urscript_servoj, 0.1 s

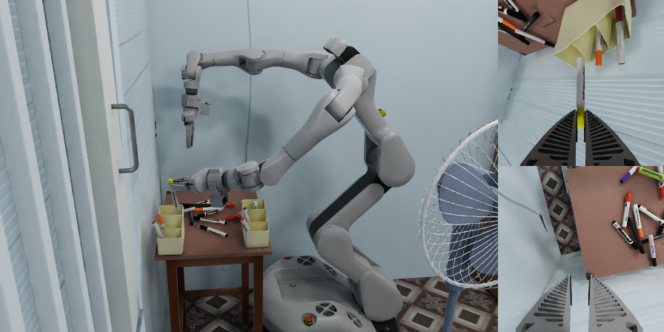R joints 49 -26 -123 -26 -14 78 43, 619 -297 228, 8 4 -100, 21 98 6, 32. L joints -49 73 145 -90 84 29 24, 664 264 254, 75 -60 -28, 58 80 -15, 13. Camera 559 1782 870, -10 -93 -34, -99 11 0
servoj([0.8621, -0.4497, -2.1501, -0.4551, -0.2455, 1.3559, 0.7437]) # right
rq_move(187) # right
servoj([-0.8490, 1.2682, 2.5357, -1.5627, 1.4676, 0.5016, 0.4227]) # left
rq_move(228) # left

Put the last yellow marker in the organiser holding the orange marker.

servoj([-0.8150, 1.2414, 2.5142, -1.5090, 1.4336, 0.5224, 0.4660]) # left
rq_move(242) # left
